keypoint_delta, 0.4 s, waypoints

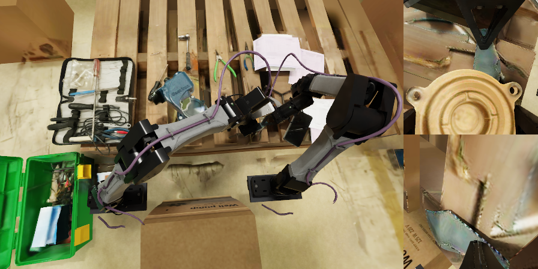R 304 707 232, -59 76 -28, 69 66 31, 0. L 211 628 222, 52 83 20, 39 -3 -92, 69. Camera 722, 4 97 24, 100 -4 0

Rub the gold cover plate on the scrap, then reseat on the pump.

R501508500505504499506504500 L517540503500496525508490498
